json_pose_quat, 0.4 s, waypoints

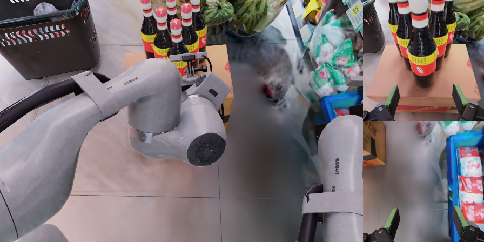R 350 -355 378, 47 1 -88, 2 -100 0, 87. L 490 37 417, 87 15 -48, 16 -99 -1, 88. Camera 3 4 987, 52 6 -85, 3 -100 -5
{"right": {"position": [0.350, -0.355, 0.378], "rotation": [0.002, -0.971, -0.010, -0.241], "gripper": 0.087}, "left": {"position": [0.490, 0.037, 0.417], "rotation": [0.046, -0.856, -0.069, -0.510], "gripper": 0.088}}

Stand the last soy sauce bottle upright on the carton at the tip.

{"right": {"gripper": 0.088}, "left": {"position": [0.470, 0.042, 0.420], "rotation": [0.042, -0.859, -0.072, -0.505]}}
